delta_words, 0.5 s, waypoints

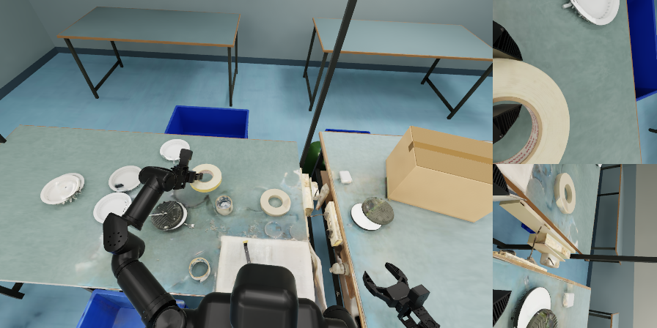R 512 946 298, -30 27 92, 95 -1 31, 94. L -238 985 758, 16 75 65, 97 0 -24, 50. Camera 1087, 2 76 65, 100 -3 0

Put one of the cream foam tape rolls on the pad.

L right 208 up 4 near 55 tipaway 4 cw 25 tipleft 2 close 22
